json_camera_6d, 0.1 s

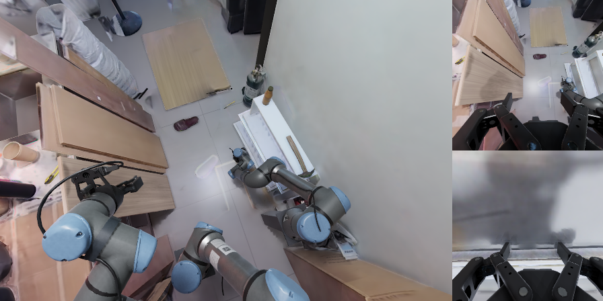R 209 49 1900, 37 11 92, -38 -89 26, 88. L -339 106 659, -17 -18 97, 95 -31 11, 87. Camera 1847, 0 -28 -96
{"right": {"position": [0.209, 0.049, 1.900], "rotation": [-0.845, 0.448, 0.291, -0.381, -0.888, 0.258], "gripper": 0.088}, "left": {"position": [-0.339, 0.106, 0.659], "rotation": [-0.277, -0.934, -0.227, 0.945, -0.307, 0.109], "gripper": 0.087}}

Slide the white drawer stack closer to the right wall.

{"right": {"position": [0.217, 0.049, 1.900], "rotation": [-0.844, 0.446, 0.297, -0.377, -0.888, 0.263], "gripper": 0.087}, "left": {"position": [-0.339, 0.106, 0.659], "rotation": [-0.277, -0.934, -0.228, 0.945, -0.307, 0.109], "gripper": 0.087}}
